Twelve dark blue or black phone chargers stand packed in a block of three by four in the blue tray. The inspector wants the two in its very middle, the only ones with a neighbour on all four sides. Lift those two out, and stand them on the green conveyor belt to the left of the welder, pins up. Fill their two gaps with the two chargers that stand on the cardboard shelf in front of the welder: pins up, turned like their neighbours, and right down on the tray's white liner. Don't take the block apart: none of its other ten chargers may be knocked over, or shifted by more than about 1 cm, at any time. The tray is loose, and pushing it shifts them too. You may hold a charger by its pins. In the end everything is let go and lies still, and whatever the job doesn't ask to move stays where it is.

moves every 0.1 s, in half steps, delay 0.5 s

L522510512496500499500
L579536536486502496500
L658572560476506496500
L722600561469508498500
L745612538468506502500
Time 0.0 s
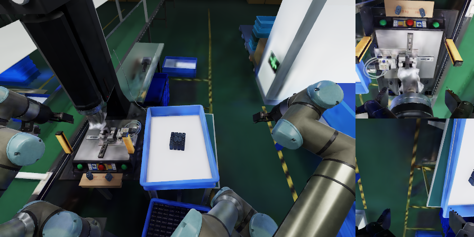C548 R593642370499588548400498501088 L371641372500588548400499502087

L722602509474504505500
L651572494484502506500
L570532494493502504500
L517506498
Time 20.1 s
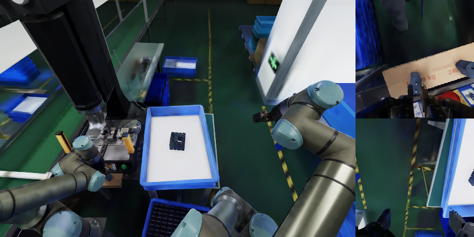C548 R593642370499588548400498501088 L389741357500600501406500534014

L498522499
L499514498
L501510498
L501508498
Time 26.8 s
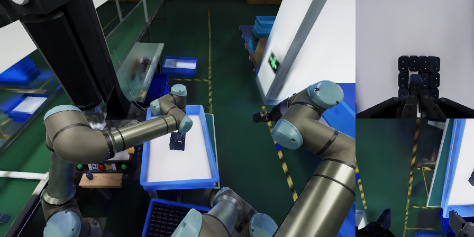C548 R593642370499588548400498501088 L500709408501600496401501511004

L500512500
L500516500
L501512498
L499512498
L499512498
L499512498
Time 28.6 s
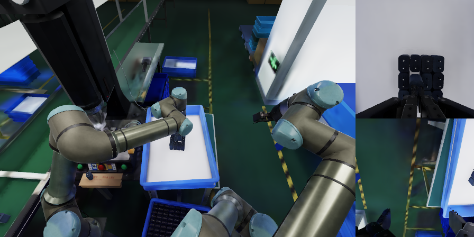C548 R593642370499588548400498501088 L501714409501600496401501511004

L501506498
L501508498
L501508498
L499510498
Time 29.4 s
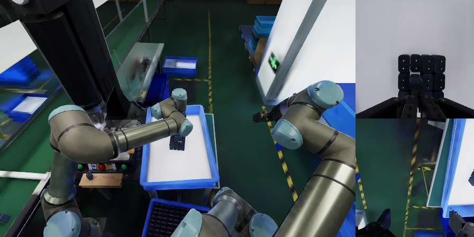C548 R593642370499588548400498501088 L501716409501600496401501511004

hold
hold
hold
L501512498
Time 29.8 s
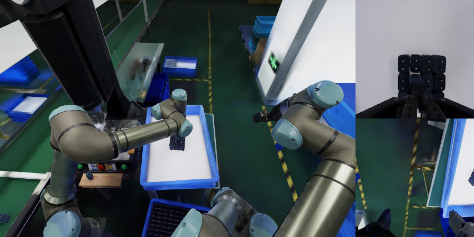C548 R593642370499588548400498501088 L500717408501600496401501511004

L501522498
L501528498
L500526500
L500524500
L500522500
L500520500
L500518500
L500514500
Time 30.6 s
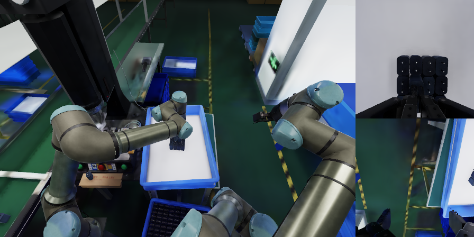C548 R593642370499588548400498501088 L500720408501600496401501511004

L500510500
L500506500
L502506501
L500504500
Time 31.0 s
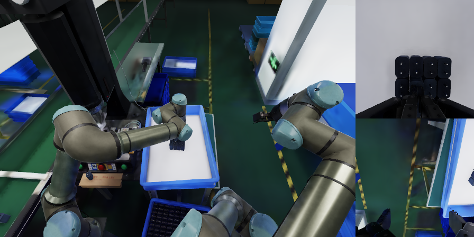C548 R593642370499588548400498501088 L500725408501600496401501511004

hold
L500500500
hold
L502500501500498500514
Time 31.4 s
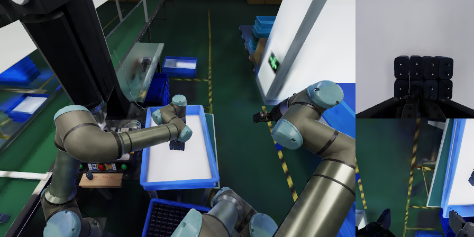C548 R593642370499588548400498501088 L500726408501600496401501511004

L502500501500498500506
L502500501500498500506
L500500500500500500495
L500488500
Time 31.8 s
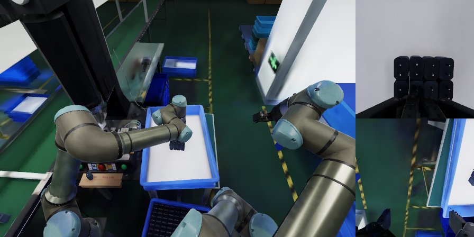C548 R593642370499588548400498501088 L500727408500600496401501511004

L500476500
L501464502
L491468504
L480474505
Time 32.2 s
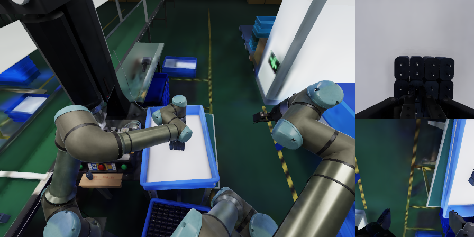C548 R593642370499588548400498501088 L500727408500600496401501510010

L472478505
L472480505
L472480503
L481488503
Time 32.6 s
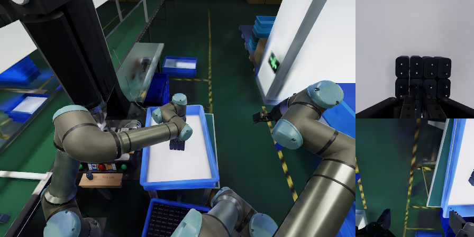C548 R593642370499588548400498501088 L500722408500600496401501511010

L489494501
hold
hold
hold
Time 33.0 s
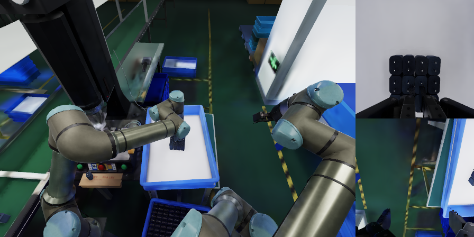C548 R593642370499588548400498501088 L496719409500600496401501511010

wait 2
L500512500
L499524498
L500526500
L501526498
L500528500
L501528498
L501524498
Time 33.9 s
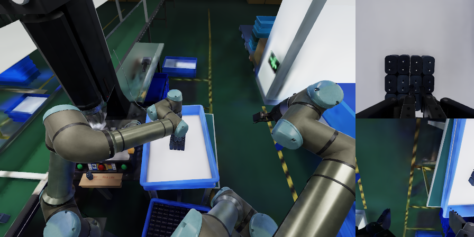C548 R593642370499588548400498501088 L494719409501600496401501510010

L502516499
L501514498
L502510499
L501508498
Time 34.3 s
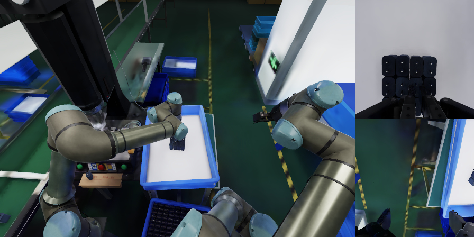C548 R593642370499588548400498501088 L494723409501600496401501510010

L502506501
L502506501
L502504501
hold
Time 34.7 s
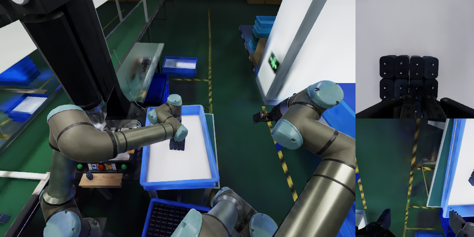C548 R593642370499588548400498501088 L494726409501600496401501510010

L502502501500500500490
L502502501500500500490
L502502501500500500491
hold
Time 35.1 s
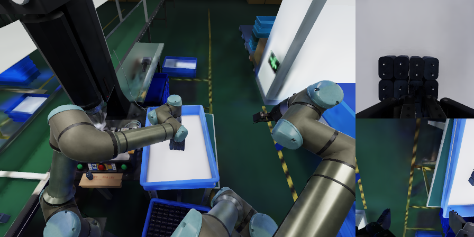C548 R593642370499588548400498501088 L494726409500600496401501510010

L502490501
L500476500
L500466500
L501462502
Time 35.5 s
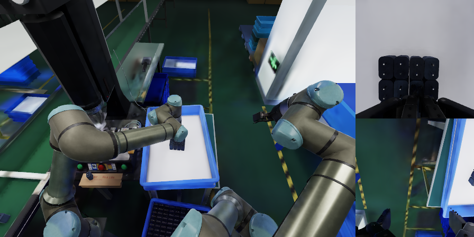C548 R593642370499588548400498501088 L494727409500600496401501510004

L501464502
L499468502
L499466502
L499466502
L499462502
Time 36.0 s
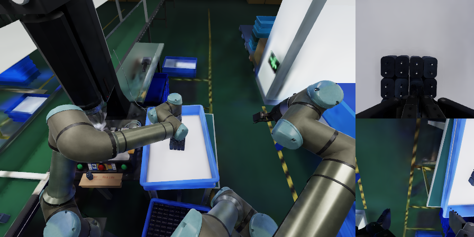C548 R593642370499588548400498501088 L494723409500600495401501510004

L499464502
L499462502
L499468502
L498480501
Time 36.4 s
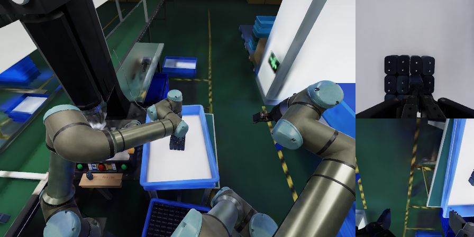C548 R593642370499588548400498501088 L494718409500600495401501510004

L499492502
L498496501
hold
hold
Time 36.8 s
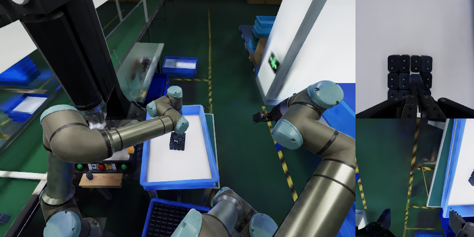C548 R593642370499588548400498501088 L494711409500600495401501510004

L496492501500502500496
L484482498500506500496
L467464493502512501496
L447446488502518499496
L428432482501524498496
L413420478501530498496
